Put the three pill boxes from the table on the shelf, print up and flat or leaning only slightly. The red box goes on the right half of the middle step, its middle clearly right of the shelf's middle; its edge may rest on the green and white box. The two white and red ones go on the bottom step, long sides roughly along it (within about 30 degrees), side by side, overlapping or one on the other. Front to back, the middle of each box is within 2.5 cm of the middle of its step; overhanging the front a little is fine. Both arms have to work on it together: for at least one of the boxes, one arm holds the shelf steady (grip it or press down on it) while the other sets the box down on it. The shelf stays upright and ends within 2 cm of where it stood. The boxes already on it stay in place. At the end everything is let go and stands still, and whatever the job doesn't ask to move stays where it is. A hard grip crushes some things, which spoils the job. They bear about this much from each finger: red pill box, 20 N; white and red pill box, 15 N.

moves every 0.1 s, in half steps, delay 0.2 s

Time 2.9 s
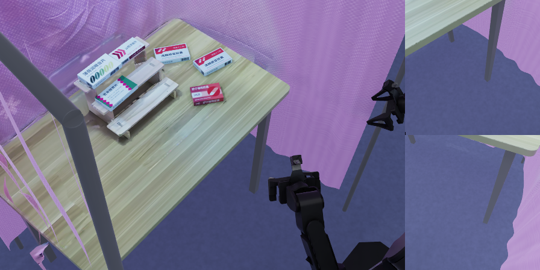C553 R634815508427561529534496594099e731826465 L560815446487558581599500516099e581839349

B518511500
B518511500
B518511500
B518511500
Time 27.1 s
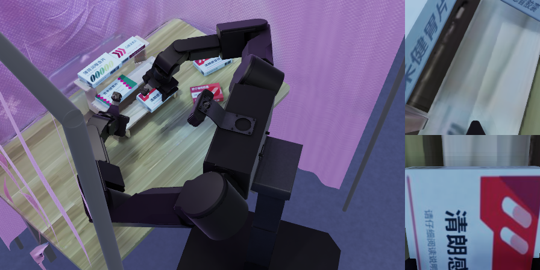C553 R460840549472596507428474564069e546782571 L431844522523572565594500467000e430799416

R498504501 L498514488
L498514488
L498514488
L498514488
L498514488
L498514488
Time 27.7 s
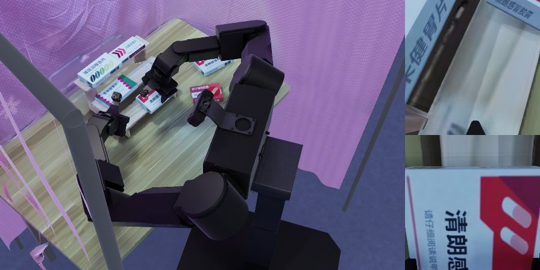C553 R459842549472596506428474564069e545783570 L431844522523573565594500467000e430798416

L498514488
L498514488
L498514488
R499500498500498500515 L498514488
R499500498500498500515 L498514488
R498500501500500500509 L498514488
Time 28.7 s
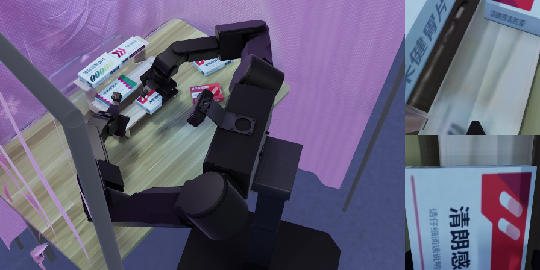C553 R459842549472596506427474564082e545783571 L431844522523573565594500467000e430798416

R511464490 L498514488
R530446496497500499500 L498514488
R546436512498502501500 L498514488
R555458543500506500500 L498514488
R558492548496506495500 L498514488
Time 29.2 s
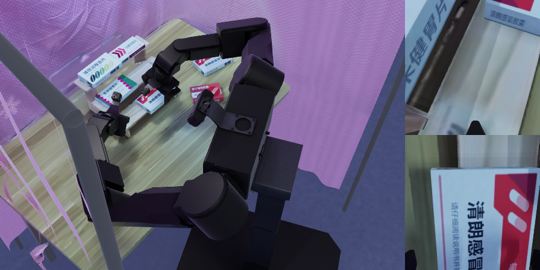C553 R461839547473596503427478564082e546781571 L431844522523573565594500467000e430798416

R562514545495506491500 L498514488
R558512554497508492505 L498514488
R562510564499510492505 L498514488
R562510566497510491500 L498514488
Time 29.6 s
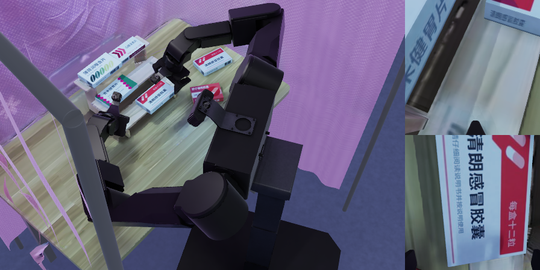C553 R471834555473596501429479567083e556767572 L431844522523573565594500467000e430798416

R546506548499506492500 L498514488
R542506549500508494500 L498514488
R548508549496508495500 L500514487
R565512569501510489500 L498514488
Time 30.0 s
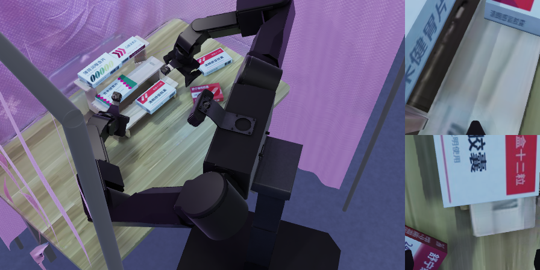C553 R480836565476597499432484571087e560757572 L431844522523573565594500467000e430798416

R550508555503508491500 L500514487
R548512547499506492500 L498514488
R552512548495506491500 L498514488
R565514569498510488500 L498514488
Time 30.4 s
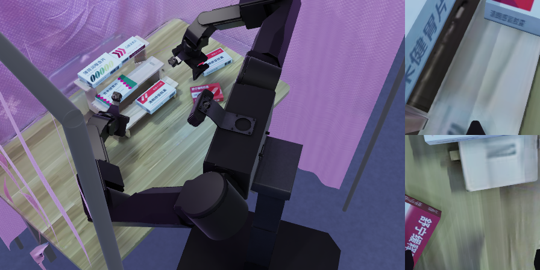C553 R487837574478597498434486574087e562749572 L431844522523573565594500467000e430798416

R544506555500508494500 L498514488
R545508552499508492506 L498514488
R550510553497508491506 L498514488
R557514567499512490500 L498514488
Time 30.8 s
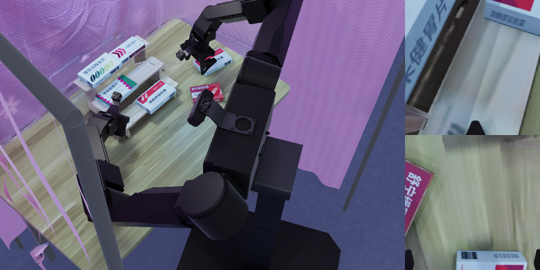C553 R495839583481598495436491577088e562746571 L431844522523573565594500467000e430798416

R544508555500510494500 L498514488
R539506546500508494500 L498514488
R536506537497504492500 L498514488
R529506537498506494500 L498514488
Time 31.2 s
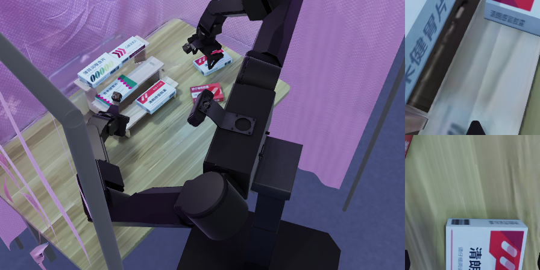C553 R502841592484598493440495580092e562746571 L432844522523573565594500467000e430798416

R517504532499506498500 L500514487
R511504521 L498514488
R506500519500504500500 L498514488
R504496518 L498514488
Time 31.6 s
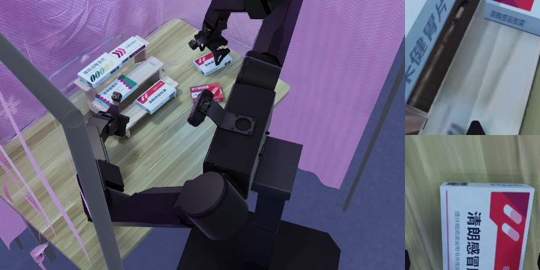C553 R509843598488599492441499581092e562747572 L432844522523573565594500467000e430798416

R501496516 L498514488
R503498516499504503500 L498514488
R503498516 L498514488
R500498513 L498514488
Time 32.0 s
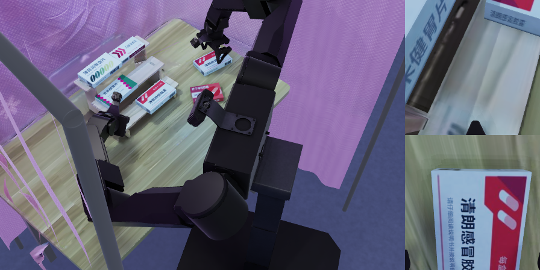C553 R511843601489599492442500582092e562749572 L432844522523573565594500467000e430798416

R496494506 L498514488
R495494504 L498514488
R497494503 L498514488
R495494504 L498514488
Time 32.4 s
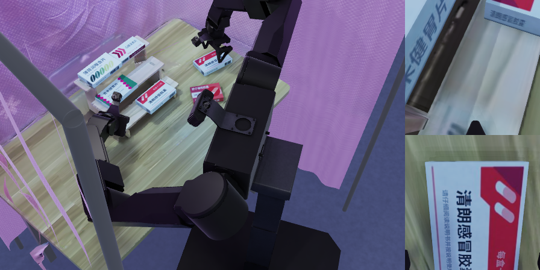C553 R512844602489599492443500582092e562749572 L432844522523573565594500467000e430798416

R497494503 L498514488
R497496503 L498514488
L498514488
L498514488
L498514488
L498514488
R500516500 L498514488
R499532498 L498514488
R498538494497502499500 L498514488
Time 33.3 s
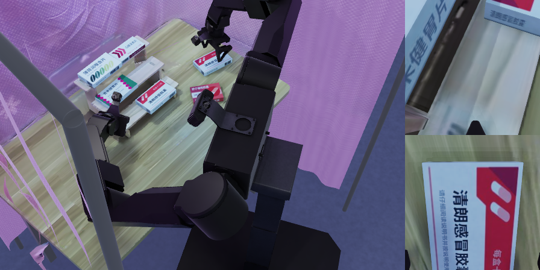C553 R511844603488599492443500582092e562750572 L432844522523573565594500467000e430798416

R500534494 L498514488
R502524499 L498514488
R503518501 L498514488
R503516501 L498514488
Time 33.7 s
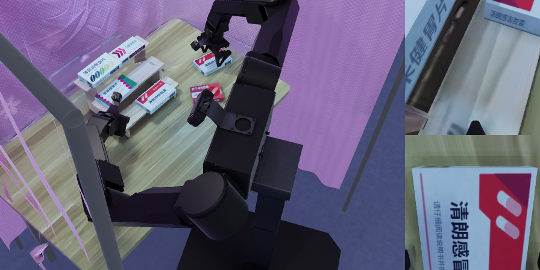C553 R511850602489599491444501583092e561755572 L432844522523573565594500467000e430798416

R499518498 L498514488
R501518497 L498514488
R501518497 L498514488
R501512497500500500495 L498514488
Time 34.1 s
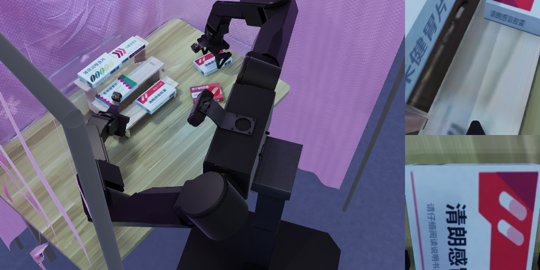C553 R511853603489599492444500583092e560757572 L432844522523573565594500467000e430798416

R503506497499500498495 L498514488
R505504496499500498495 L498514488
R503504497500500500495 L498514488
R503504497499500498495 L498514488
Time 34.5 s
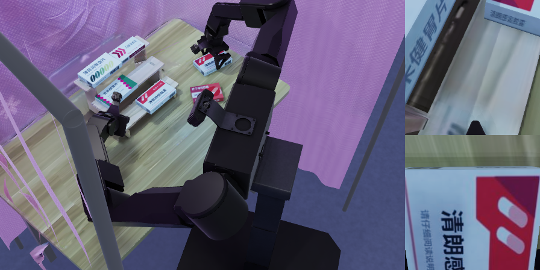C553 R511854603488599492444500583087e560758572 L432844522523573565594500467000e430798416

R507504496499500496495 L498514488
R503504495498500501495 L498514488
R499502498498500501495 L498514488
R502500499499500498495 L498514488
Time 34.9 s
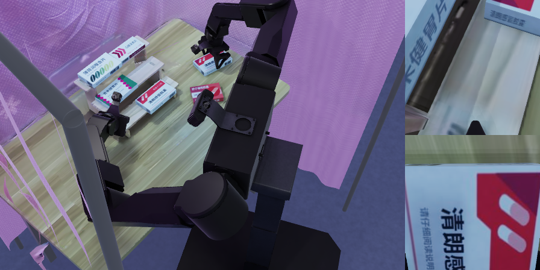C553 R511854603488599492444500583079e560758572 L432844522523573565594500467000e430798416

R500502500500500500495 L498514488
R500502500500500500495 L498514488
R501500497500500500495 L498514488
R499500498500500500495 L498514488
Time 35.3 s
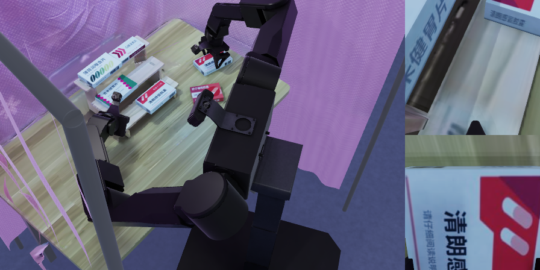C553 R511854602489599492444500583072e560758572 L432844522523573565594500467000e430798416

R502500499500500500495 L498514488
R499500498500500500495 L498514488
R502500499500500500508 L498514488
L498514488
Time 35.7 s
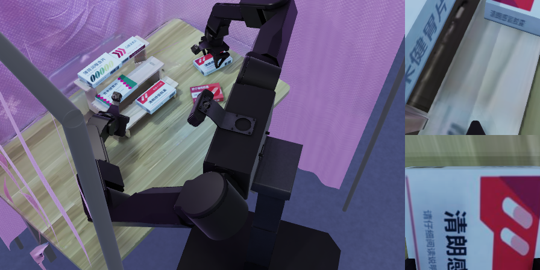C553 R511854602489599492444500583070e560758572 L432844522523573565594500467000e430798416

L498514488
L498514488
L498514488
L498514488
L498514488
L498514488
L500514487
R501480502 L498514488
R501460502 L498514488
R495432491 L498514488
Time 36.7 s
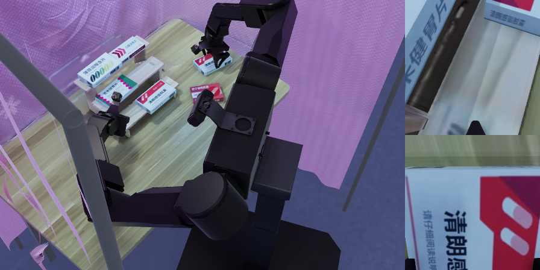C553 R511854602488599492444500583070e560757572 L432844522523573565594500467000e430798416

R489410485504496501500 L498514488
R477434463507490502500 L498514488
R466466442505488503500 L498514488
R462484426500486500500 L498514488
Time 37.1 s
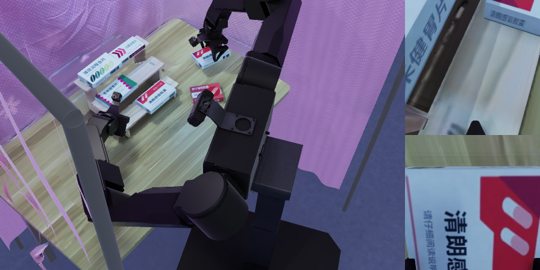C553 R508842601486599494445497584070e562749572 L432844522523573565594500467000e430798416

R461488422499486503500 L498514488
R455482431502488506500 L498514488
R459480429503486503500 L498514488
R468480450501490504500 L498514488
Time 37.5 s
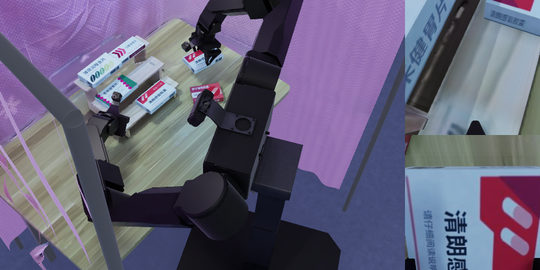C553 R501839590485599496441494580070e562744571 L432844522523573565594500467000e430798416

R462478450502490506500 L498514488
R450472451504490507500 L498514488
R437468433501488510500 L498514488
R450480447501492510500 L498514488
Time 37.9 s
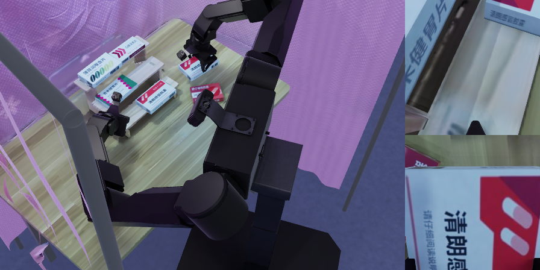C553 R496837581486599499437492577070e562744571 L431844522523573565594500467000e430798416

R454482446499490509500 L498514488
R449476450503490508500 L498514488
R430470437502490512500 L498514488
R450478447499490511500 L498514488
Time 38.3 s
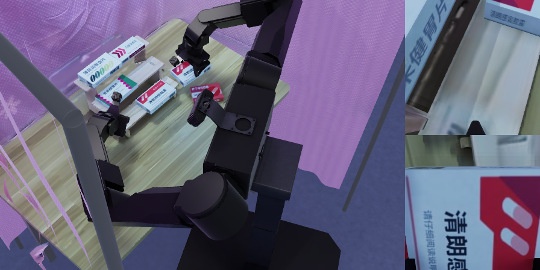C553 R490835573485599501434489575070e562748571 L431844522523573565594500467000e430798416

R452478451501490510500 L498514488
R449476454504492507500 L498514488
R430470437502490512500 L498514488
R449478450499490509500 L498514488
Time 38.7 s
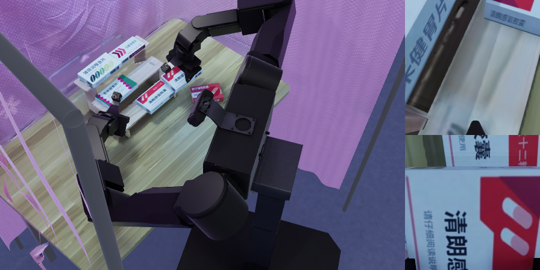C553 R482833565482598503432485571070e561756572 L431844522523573565594500467000e430798416

R452478453499490509500 L498514488
R450480458504492507500 L498514488
R441480444503490509500 L498514488
R456488450500490506500 L501514489
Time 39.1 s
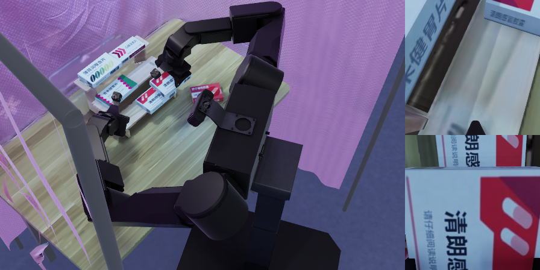C553 R471829556478597505429480568070e555768573 L431844522523573565594500467000e430798416

R471504478499494504500 L501514489
R478516499 L501514489
R482522504e484502501 L501514489
R482522504501500502500e482498502 L501514489
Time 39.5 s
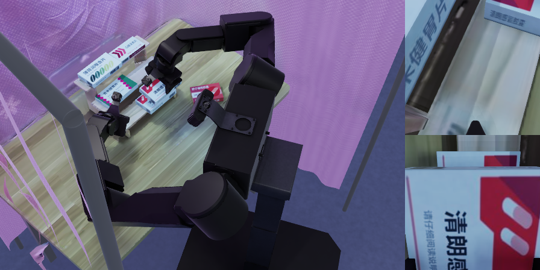C553 R463829548474597504427478565070e548776572 L431844522523573565594500467000e430798416

R486512509 L501514489
R488508508 L499514490
R487508504 L499514490
R487508504503498501500 L500514487
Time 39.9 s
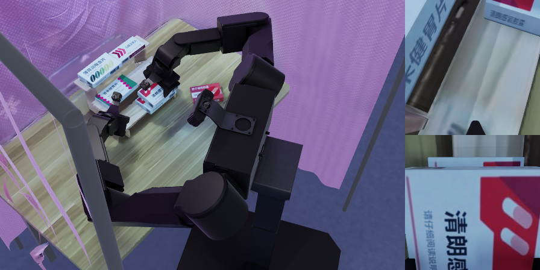C553 R462834548474597504427478564070e546777572 L431844522523573565594500467000e430798416

R487508506 L499514490
R487506504 L500514487
R489500506e492492503 L500514487
R492496507e495488504 L501514489
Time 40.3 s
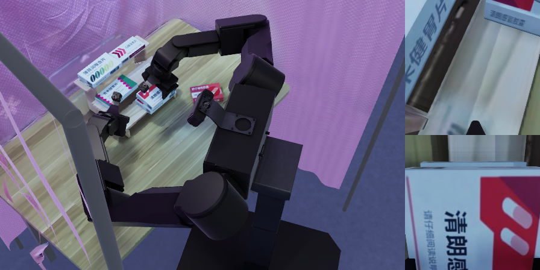C553 R460836548474597504427477564070e545779572 L431844522523573565594500467000e430798416

R497492509 L501514489
R497494509 L499514490
R497494509 L499514490
R497494509 L501514489
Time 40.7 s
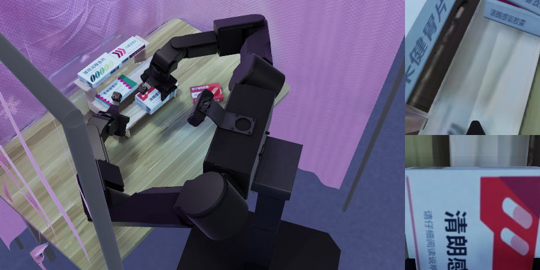C553 R459837547474596503426478563070e543779572 L431844522523573565594500467000e430798416

R497494509 L501514489
R500496506 L501514489
R499496504 L499514490
R499498503 L501514489
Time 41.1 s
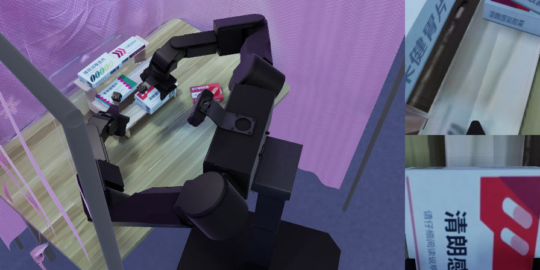C553 R459837548473596504426477563070e543779572 L431844522523573565594500467000e430798416

L498514488
L501514489
L501514489
R500498500500500500515 L498514488
R500498500500500500515 L501514489
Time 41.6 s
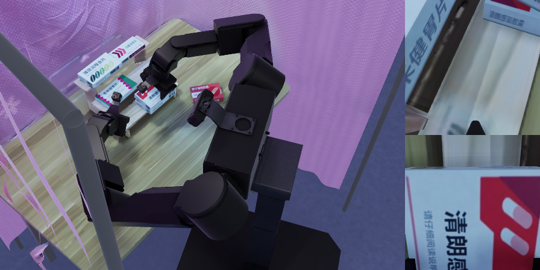C553 R459836548473596504426477564070e543778572 L431844522523573565594500467000e430798416

R499498498500500500509 L499514490
L501514489
L498514488
L501514489
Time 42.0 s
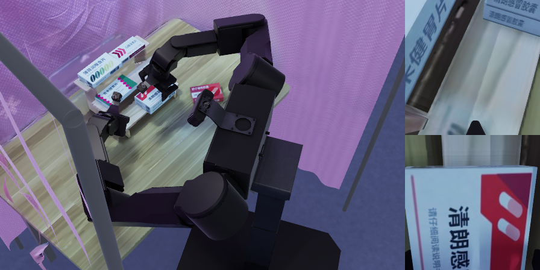C553 R459836548473596504426477564084e543778572 L431844522523573565594500467000e430798416

R509472490 L501514489
R518444483 L498514488
R542450494496510501500 L500514487
R561474505494520500500 L499514490
R565500505496516493500 L499514490
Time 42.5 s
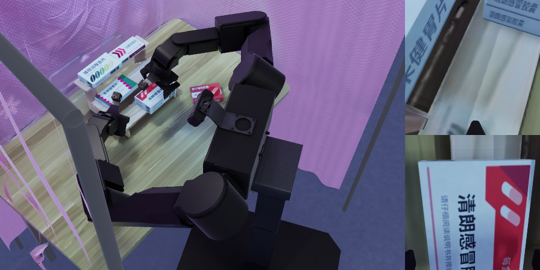C553 R461831548474596504428478566084e546775573 L431844522523573565594500467000e430798416

R562518502493516492500 L499514490
R561522505490522495500 L498514488
R568528509492518490500 L499514490
R570524514492520490505 L501514489
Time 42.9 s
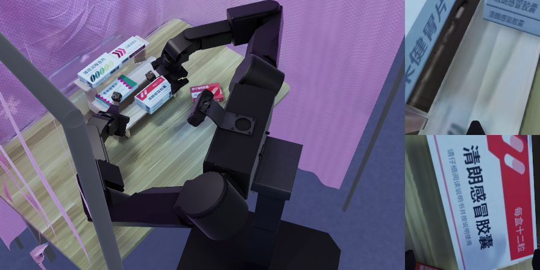C553 R471830551475597504440481578084e555765573 L431844522523573565594500467000e430798416

R569528510489524493505 L498514488
R575530510492520488500 L501514489
R573530511492520488500 L498514488
R566530507490522491500 L498514488
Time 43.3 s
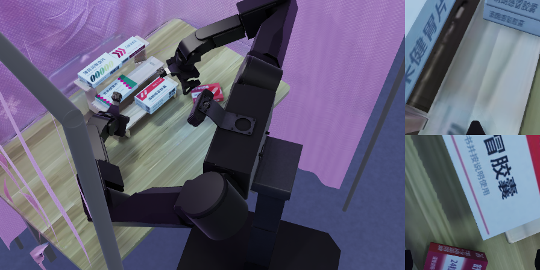C553 R482834555478598502454488588088e560753572 L431844522523573565594500467000e430798416

R573530509492520488500 L498514488
R547518503495510491500 L500514487
R540516501495510491500 L498514488
R535518499494512496500 L501514489
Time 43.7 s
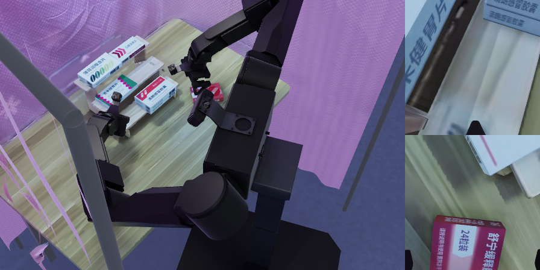C553 R493838559482598500467494594088e562743571 L431844522523573565594500467000e430798416

R544518506496510493500 L501514489
R537514502495510491500 L501514489
R530512502497508492500 L501514489
R525512500496506495500 L500514487
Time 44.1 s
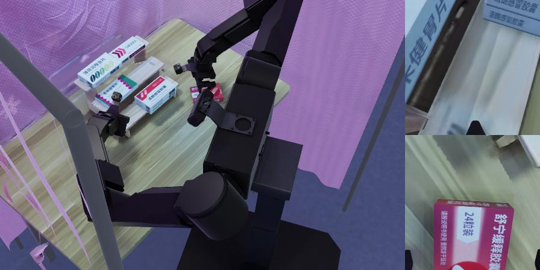C553 R498840559483599498473497596088e561739571 L431844522523573565594500467000e430798416

R528512503496508495500 L501514489
R527512506498508494500 L498514488
R530512507497508492500 L500514487
R522510503496506495500 L498514488
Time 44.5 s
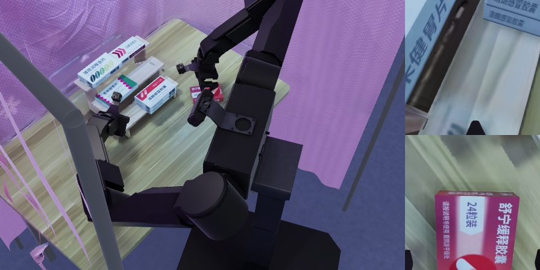C553 R501842559484599497477499597088e561737570 L431844522523573565594500467000e430798416

R516508505 L501514489
R513506502 L498514488
R513506500 L501514489
R512506498 L501514489
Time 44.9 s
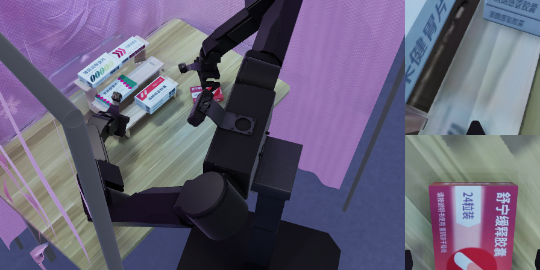C553 R502842560485599497480500598088e561737570 L431844522523573565594500467000e430798416

R512506498 L501514489
R510504499 L500514487
R506502500 L501514489
L501514489
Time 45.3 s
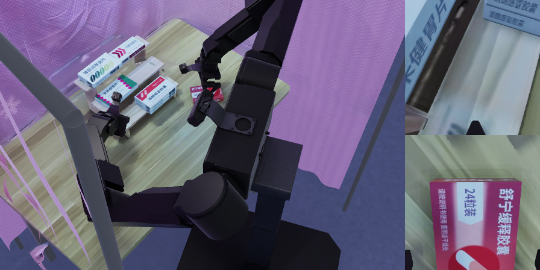C553 R503843560486599496480501598088e561737570 L431844522523573565594500467000e430798416

L500514487
L498514488
R501518502 L499514490
R501532502 L498514488
R501538502 L498514488
R498536494 L501514489
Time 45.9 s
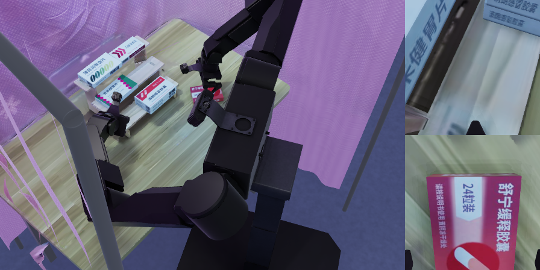C553 R504844561487599497481500598088e560737570 L431844522523573565594500467000e430798416

R497528497 L498514488
R498522501 L498514488
R497520499 L498514488
R499520498 L501514489
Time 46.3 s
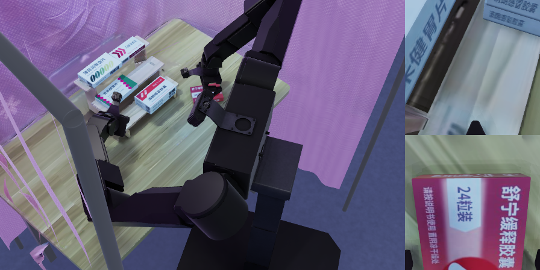C553 R505850561487599497481501598088e560742571 L431844522523573565594500467000e430798416

R497520497 L498514488
R499520496 L500514487
R497514497 L501514489
R499508496500498500495 L501514489
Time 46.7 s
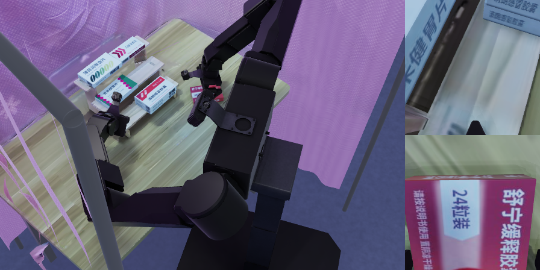C553 R505853562487599497481501598088e560745572 L431844522523573565594500467000e430798416

R497504497503498501495 L501514489
R496504495501498502495 L501514489
R497504491498498501495 L501514489
R497504491498498501495 L498514488
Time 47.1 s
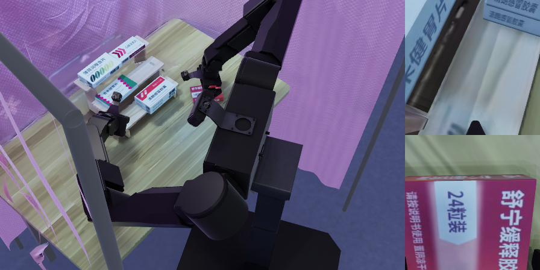C553 R505854562487599498482500598083e560746572 L431844522523573565594500467000e430798416

R496502493500498500495 L498514488
R499500496500498500495 L501514489
R497498497499500503495 L501514489
R498498501501500502495 L501514489
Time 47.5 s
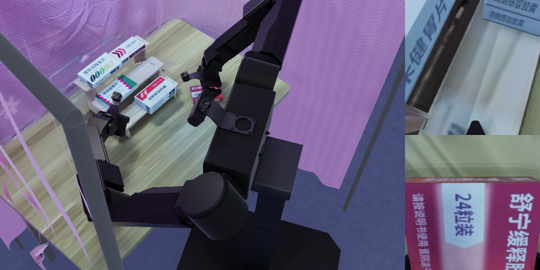C553 R505854562487599497481500598075e559746572 L431844522523573565594500467000e430798416

R500498500500500500495 L498514488
R501498502500500500495 L501514489
R501498502500500500495 L501514489
R501498502502500499495 L501514489
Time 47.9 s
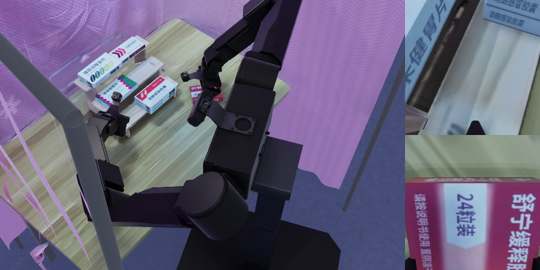C553 R504854562486599497481500598069e559746572 L431844522523573565594500467000e430798416

R500498500500500500495 L500514487
R500500500500500500495 L500514487
R500500500500500500508 L498514488
L498514488
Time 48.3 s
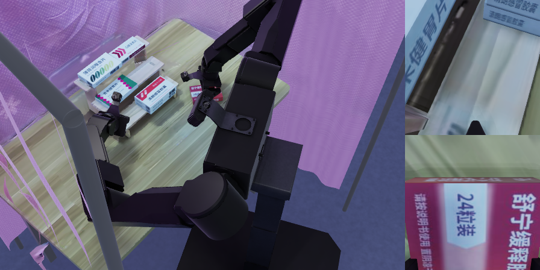C553 R504854562486599497481500598067e559746572 L431844522523573565594500467000e430798416

L498514488
L499514490
L498514488
L498514488
L499514490
L498514488
R500482500 L498514488
R500466500 L498514488
R495434497501498502500 L498514488
R490412501503494501500 L501514489
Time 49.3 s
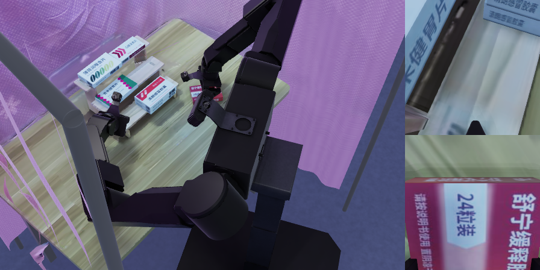C553 R505854561486599497481500598068e560745572 L431844522523573565594500467000e430798416

R464404500509482508500 L499514490
R442408498513474513500 L500514487
R423420492513466514500 L499514490
R408426497516464516500 L498514488
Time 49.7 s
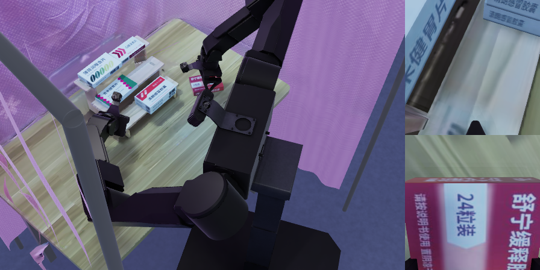C553 R503839562487599499474498596068e561735570 L431844522523573565594500467000e430798416

R403442499514472516500 L498514488
R406460496508476516500 L498514488
R413466500507478515500 L498514488
R439472512506490513500 L501514489
